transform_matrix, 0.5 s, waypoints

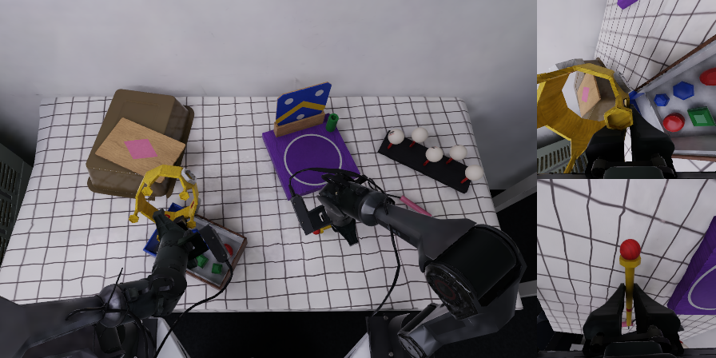R 247 -182 51, 7 -22 -97, 94 33 0, 11. L 229 182 113, 74 9 -67, -59 -40 -70, 5. Camera 0 3 850, 41 -2 -91, -1 -100 1
right matrix: -0.325 0.943 0.074 0.247 0.916 0.333 -0.222 -0.182 -0.234 -0.004 -0.972 0.051; gripper: 0.011
left matrix: 0.326 -0.589 0.739 0.229 -0.913 -0.399 0.085 0.182 0.244 -0.703 -0.668 0.113; gripper: 0.005

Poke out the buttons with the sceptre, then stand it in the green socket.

right matrix: -0.321 0.944 0.071 0.247 0.921 0.329 -0.209 -0.178 -0.221 -0.002 -0.975 0.062; gripper: 0.000
left matrix: 0.326 -0.588 0.740 0.229 -0.913 -0.399 0.084 0.182 0.246 -0.703 -0.667 0.113; gripper: 0.000
